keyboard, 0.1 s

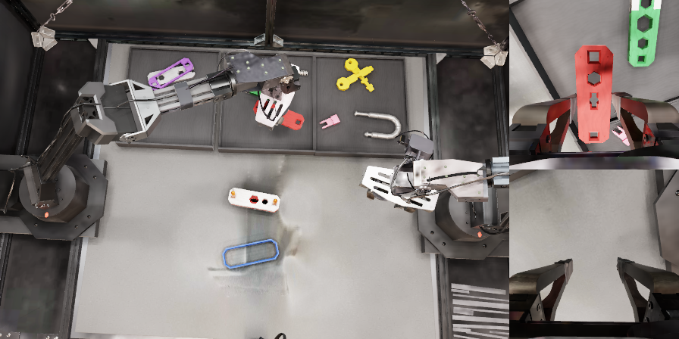R 287 959 163, 0 100 -1, 93 0 -36, 49. L 58 970 368, 3 100 0, 40 -1 92, 37. Camera 1061, 0 97 23, 100 0 0

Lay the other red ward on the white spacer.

L> a1 r1 s5 e5 x37
